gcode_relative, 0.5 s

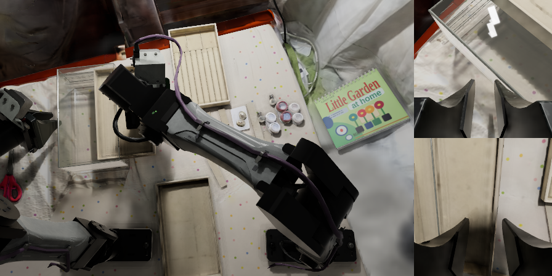R 291 146 81, 49 28 -82, 17 -96 -23, 44. L 283 368 65, 70 -55 -46, -62 -78 0, 25. Camera 67 5 771, 24 0 -97, 0 -100 0

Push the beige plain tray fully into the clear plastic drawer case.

T1 G91 G1 X2.2 Y-9.2 Z6.6 A16.7 B2.4 C0.0 S44.3
T2 G91 G1 X0.1 Y0.1 Z0.3 A0.0 B0.0 C0.0 S25.8
